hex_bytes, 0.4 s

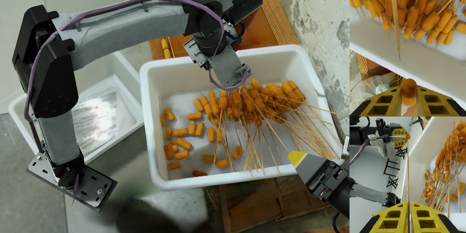R 224 612 206, -67 17 72, 39 91 15, 2. L 92 618 441, 24 93 27, -83 34 -45, 15. Camera 802, 0 90 43, 100 0 0

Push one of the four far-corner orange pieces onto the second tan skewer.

7FF7FD801800800800FC67FA7F57FD800800800E22
